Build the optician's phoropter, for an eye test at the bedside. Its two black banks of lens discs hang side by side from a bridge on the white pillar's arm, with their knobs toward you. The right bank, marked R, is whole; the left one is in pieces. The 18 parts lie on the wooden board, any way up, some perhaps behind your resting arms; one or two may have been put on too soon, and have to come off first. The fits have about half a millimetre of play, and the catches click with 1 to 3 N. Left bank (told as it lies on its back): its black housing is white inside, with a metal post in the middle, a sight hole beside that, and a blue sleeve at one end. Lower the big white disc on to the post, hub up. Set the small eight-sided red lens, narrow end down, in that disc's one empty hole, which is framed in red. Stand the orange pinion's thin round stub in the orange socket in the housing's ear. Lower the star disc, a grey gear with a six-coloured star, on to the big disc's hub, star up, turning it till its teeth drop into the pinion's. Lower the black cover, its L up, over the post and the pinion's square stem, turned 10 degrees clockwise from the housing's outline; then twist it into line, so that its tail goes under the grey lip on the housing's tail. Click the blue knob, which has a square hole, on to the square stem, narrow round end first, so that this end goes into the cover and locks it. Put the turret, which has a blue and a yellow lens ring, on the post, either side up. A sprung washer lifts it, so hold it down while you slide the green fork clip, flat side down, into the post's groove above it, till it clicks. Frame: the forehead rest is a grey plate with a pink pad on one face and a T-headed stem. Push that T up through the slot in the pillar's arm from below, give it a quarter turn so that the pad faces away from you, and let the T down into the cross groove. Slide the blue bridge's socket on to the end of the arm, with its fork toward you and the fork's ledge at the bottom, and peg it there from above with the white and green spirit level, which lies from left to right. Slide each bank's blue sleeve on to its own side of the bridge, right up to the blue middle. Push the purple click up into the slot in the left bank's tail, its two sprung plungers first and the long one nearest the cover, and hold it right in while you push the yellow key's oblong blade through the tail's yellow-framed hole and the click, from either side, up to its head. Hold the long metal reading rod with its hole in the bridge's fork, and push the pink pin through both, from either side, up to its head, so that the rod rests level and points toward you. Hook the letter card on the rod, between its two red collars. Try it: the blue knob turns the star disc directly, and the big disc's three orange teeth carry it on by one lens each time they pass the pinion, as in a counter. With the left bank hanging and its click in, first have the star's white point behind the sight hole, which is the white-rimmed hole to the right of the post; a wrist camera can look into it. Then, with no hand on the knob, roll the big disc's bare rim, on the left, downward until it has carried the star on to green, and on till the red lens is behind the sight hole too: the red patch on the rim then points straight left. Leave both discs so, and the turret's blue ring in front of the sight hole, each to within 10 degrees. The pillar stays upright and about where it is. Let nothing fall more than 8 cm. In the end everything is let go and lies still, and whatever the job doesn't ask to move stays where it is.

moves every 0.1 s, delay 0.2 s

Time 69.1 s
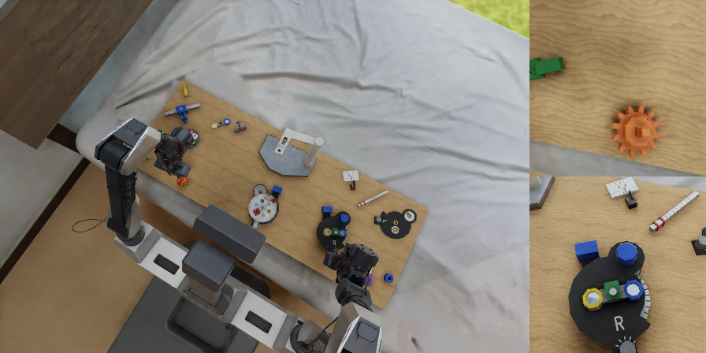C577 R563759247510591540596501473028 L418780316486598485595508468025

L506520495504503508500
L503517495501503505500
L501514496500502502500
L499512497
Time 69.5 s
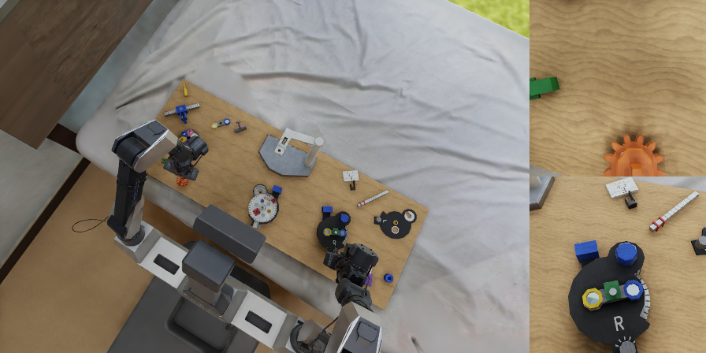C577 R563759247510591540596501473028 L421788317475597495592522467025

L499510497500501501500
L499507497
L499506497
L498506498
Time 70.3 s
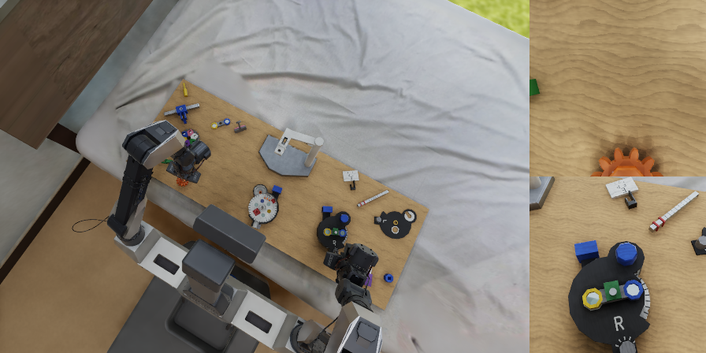C577 R563759247510591540596501473028 L420794317473596496591524466025

L500500499500500500487
L500500499500500500493
L500500498500500500493
L500500498500500500493
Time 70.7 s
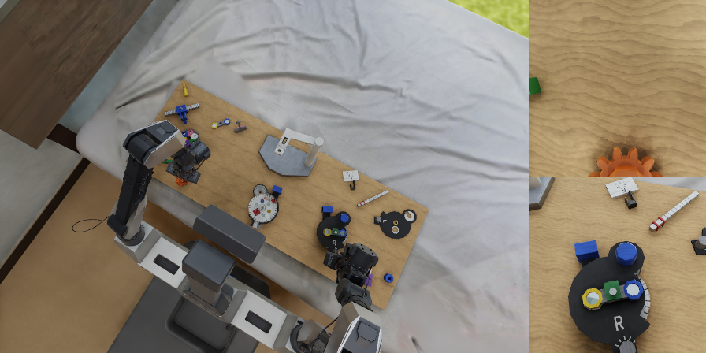C577 R563759247510591540596501473028 L420794317472596497591525466007

hold
hold
hold
hold
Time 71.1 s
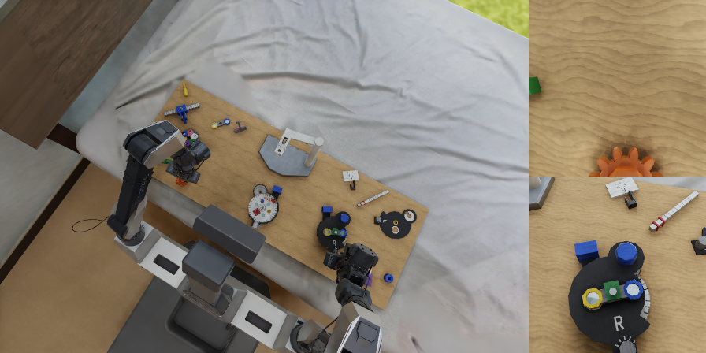C577 R563759247510591540596501473028 L420794317472596497591525466008

R490505508501494500500 L501492500
R481509516501488500500 L502483501
R467516526502480501500 L510475501502502497492
R459522531502476502500 L517472502504503495492
R453526534502474503500 L531477496505508494492
R450527536502473503500 L543484492506511492492
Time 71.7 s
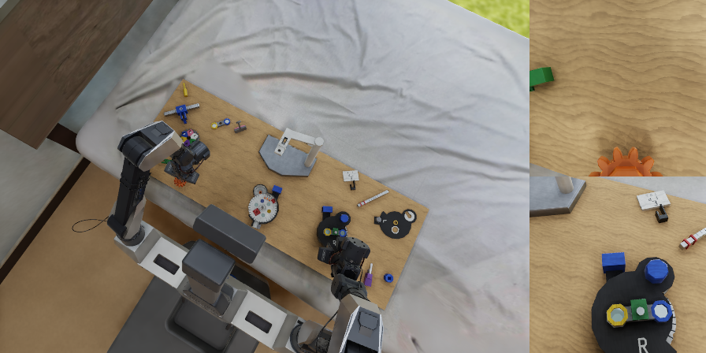C577 R556762255504589546600501490028 L420789315472596496590525465008

R449527537503473503500 L556493484506516490492
R449527536503473502500 L562499480506518489492
R450528534503473502500 L566501477505519488492
R450528534504473502500 L565502476504518488492
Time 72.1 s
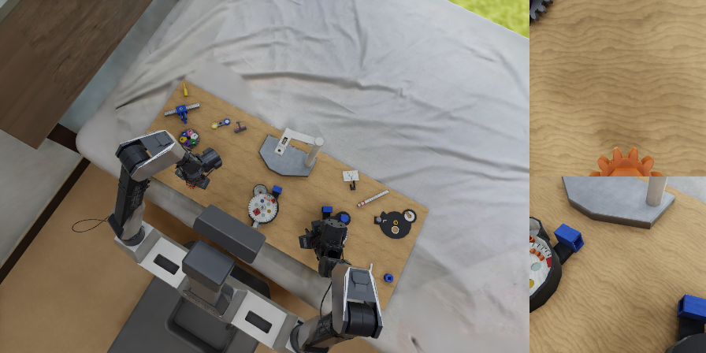C577 R541769267488587548598502521028 L432784312479598504588521457008

R453528533504475502500 L565502476504517488492
R454527531504476502500 L565503475504517488492
R462523525503481502500 L563503475504517488492
R469520519502485502500 L560503475503516488492
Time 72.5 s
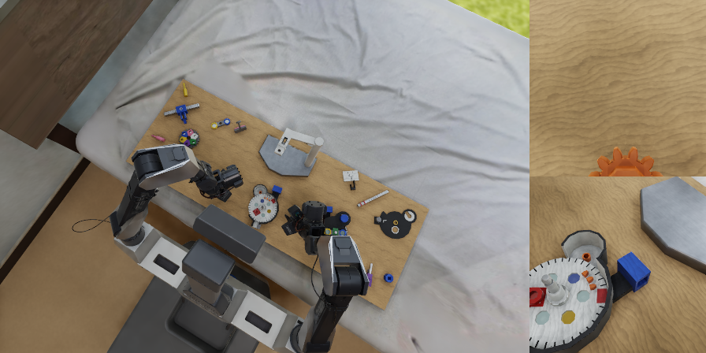C577 R521779283467582546581500559028 L460785303500599515577510437008

R482512509501491501500 L550503479502513490492
R492507502500497500500 L541502483501510492492
R497503498 L522502491500505495492
R498501499 L510501496
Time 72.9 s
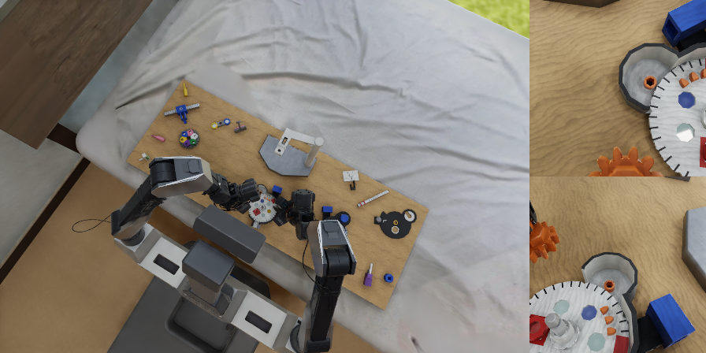C577 R511785290458580542570499571028 L480785295517597517565502424008

R498500499 L503500499
L502499500
L503499500
L503499500
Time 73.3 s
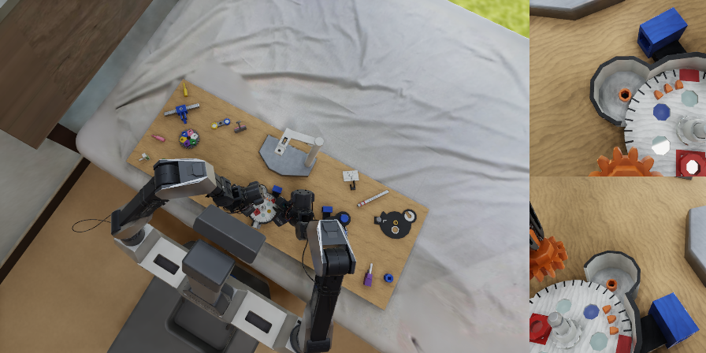C577 R511785290458580542570499572028 L484786294520597517563500422008

hold
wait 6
L504492504
L508485509
L514483514500499501492
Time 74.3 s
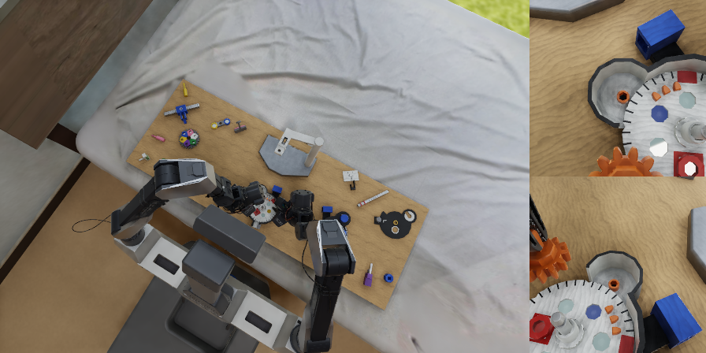C577 R511785290458580542570499572028 L485785294520597516562500422008

L518484517
L519494518500499501492
L515504516
L510509512
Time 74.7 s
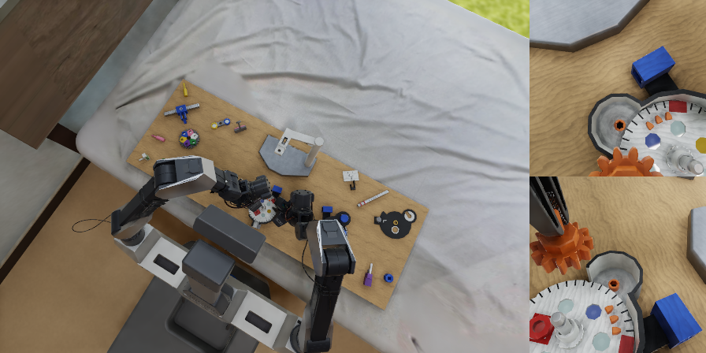C577 R511785290458580542570499572028 L491779298520597516562500421008

L506511509
L504512507
L502511506
L501510505
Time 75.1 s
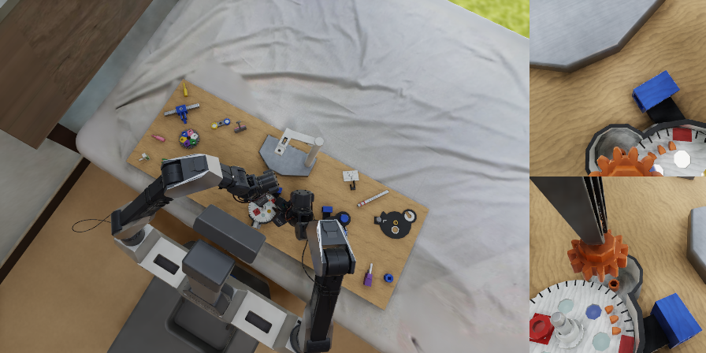C577 R511785290458580542570499572028 L496782302519597516562501421008

L502508505
L502505504
L501506504
L500507503
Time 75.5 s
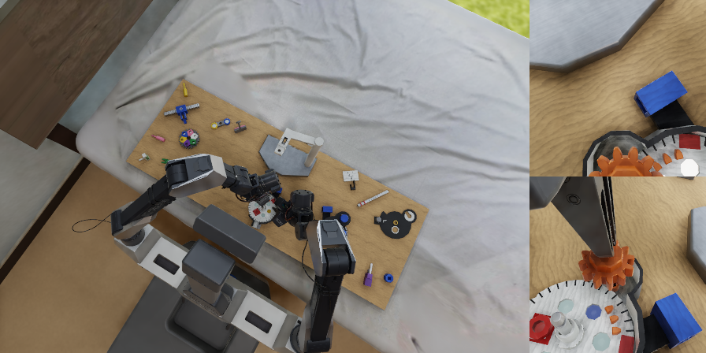C577 R511785290458580542570499572028 L497785303519597516562501421008

L499507503
L499505503
L498502503
L499501503
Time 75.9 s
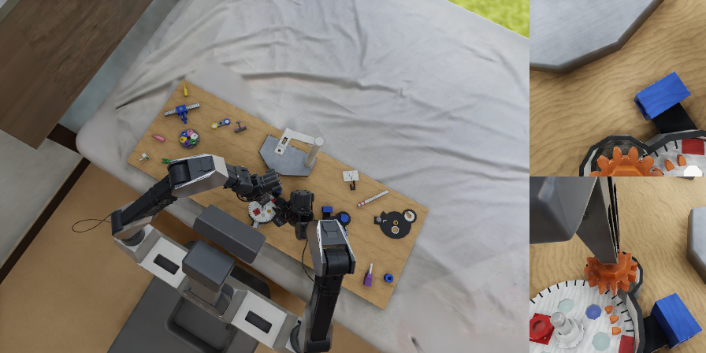C577 R511785290458580542570499572028 L497787303519597516562501421008

L499500502
L499500502
L499500502
hold
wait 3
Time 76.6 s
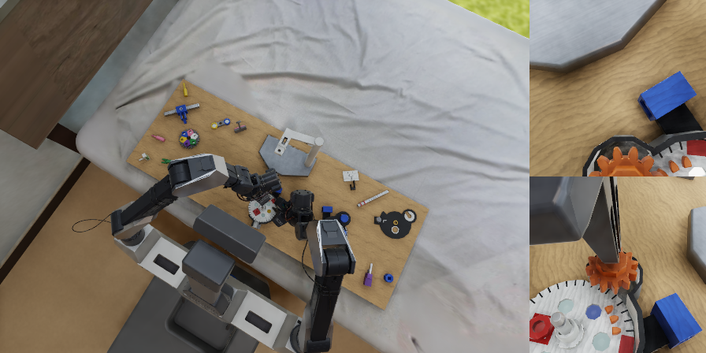C577 R511785290458580542570499572028 L497787304518597516562501422008

L499501500
L499502500
L499503500
L498505500
L498506500
L499507499
L499508499
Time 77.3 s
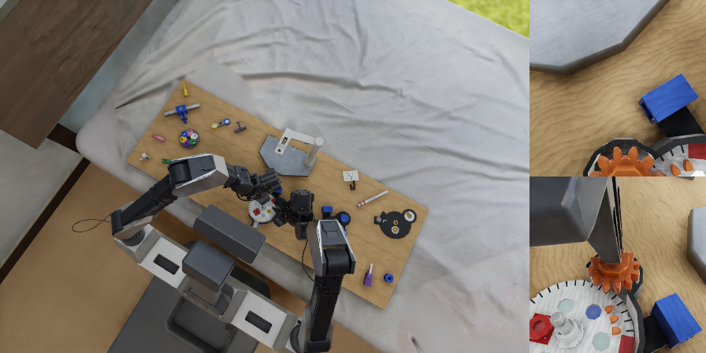C577 R511785290458580542570499572028 L497788304519597516563501422008

L499508499
L498508499
L498507499
L498508499
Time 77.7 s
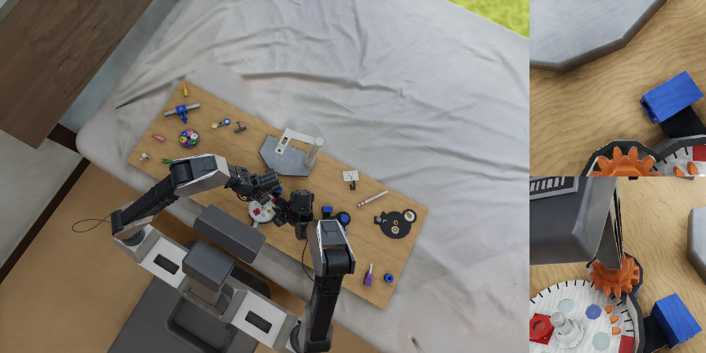C577 R511785290458580542570499572028 L497790304519597516563501422008

L499508499
L499508499
L499508499
L498506499
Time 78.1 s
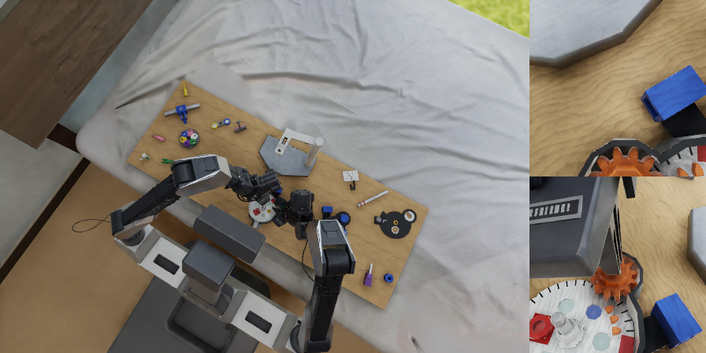C577 R511785290458580542570499572028 L497792304519597516563501422008

L498503499
L498502499
L500500500
hold
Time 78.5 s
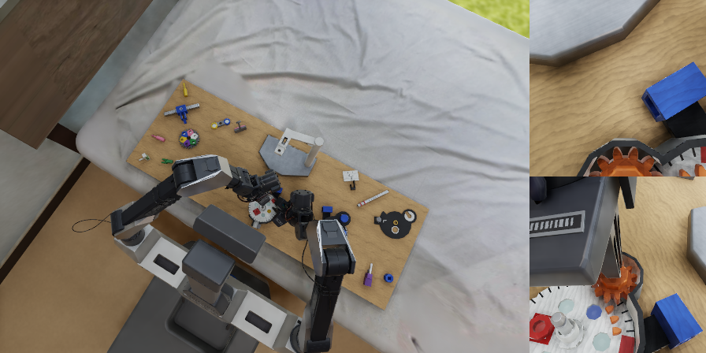C577 R511785290458580542570499572028 L497793304519597516562501422008

hold
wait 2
L500501500500500500514
L500500500500500500509
L500500500500500500506
